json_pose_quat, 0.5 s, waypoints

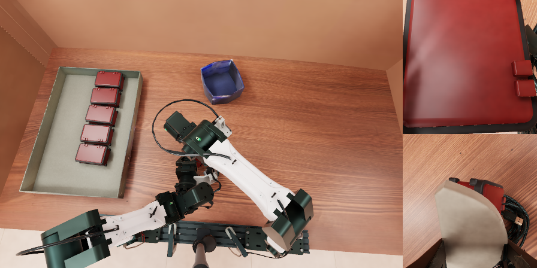R 280 14 181, 28 -11 -95, -69 -71 -12, 45. L 253 61 108, 91 -1 -41, -40 -18 -90, 72. Camera 74 20 893, 33 1 -94, 7 -100 1
{"right": {"position": [0.280, 0.014, 0.181], "rotation": [0.005, -0.913, 0.378, -0.152], "gripper": 0.045}, "left": {"position": [0.253, 0.061, 0.108], "rotation": [0.346, -0.644, 0.539, -0.419], "gripper": 0.072}}

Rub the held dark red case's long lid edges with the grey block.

{"right": {"position": [0.298, -0.016, 0.173], "rotation": [-0.005, -0.897, 0.424, -0.127], "gripper": 0.000}, "left": {"position": [0.254, 0.059, 0.111], "rotation": [0.331, -0.659, 0.515, -0.438], "gripper": 0.031}}
